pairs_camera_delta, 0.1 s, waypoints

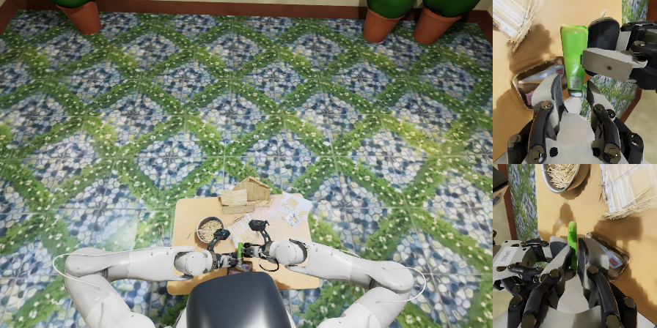R -15 355 1123, -72 15 68, 70 19 69, 6. L -30 393 1116, 69 20 69, 72 -16 -68, 29. Camera 1275, 2 -49 -87

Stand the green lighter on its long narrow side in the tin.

R: rotation rx=+0.0 ry=+0.0 rz=-0.1 grip=-6 | L: position x=-2 y=-1 z=-2 rotation rx=+0.0 ry=+0.0 rz=-0.2 grip=-1
